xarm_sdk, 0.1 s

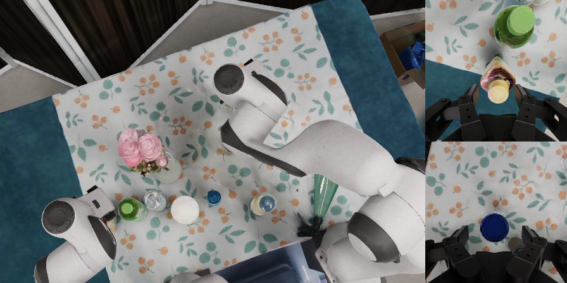R 489 -74 196, 7 -20 -98, -95 -32 0, 78. L 287 421 204, 1 0 -100, -95 -32 -1, 52. Camera 156 137 1591, 17 -6 -98, -30 -95 1
right.set_servo_cartesian([489.3, -74.0, 195.8, -179.7, -12.5, -71.4])
right.set_gripper_position(777)
left.set_servo_cartesian([286.6, 421.4, 203.7, -179.6, 0.0, -71.1])
left.set_gripper_position(521)

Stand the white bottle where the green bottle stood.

right.set_servo_cartesian([493.0, -76.0, 157.9, -180.3, -11.9, -71.4])
right.set_gripper_position(776)
left.set_servo_cartesian([283.2, 417.2, 213.7, -179.9, 0.0, -71.1])
left.set_gripper_position(625)
